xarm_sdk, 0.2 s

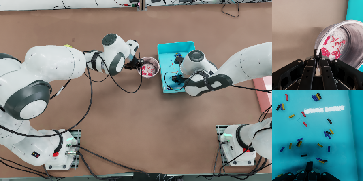R 349 -223 16, 0 0 -100, -11 -99 0, 2. L 418 47 113, 2 -35 -94, 6 -93 35, 6. Camera -20 55 1069, 30 1 -96, -3 -100 -2
right.set_servo_cartesian([348.7, -222.7, 16.1, 179.8, 0.2, -6.2])
right.set_gripper_position(23)
left.set_servo_cartesian([417.8, 46.8, 112.7, 159.5, 0.1, 3.8])
left.set_gripper_position(56)

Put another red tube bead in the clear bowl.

right.set_servo_cartesian([347.5, -223.9, 30.9, 179.8, 0.3, -6.2])
right.set_gripper_position(2)
left.set_servo_cartesian([417.7, 46.9, 112.7, 159.4, 0.1, 3.8])
left.set_gripper_position(2)
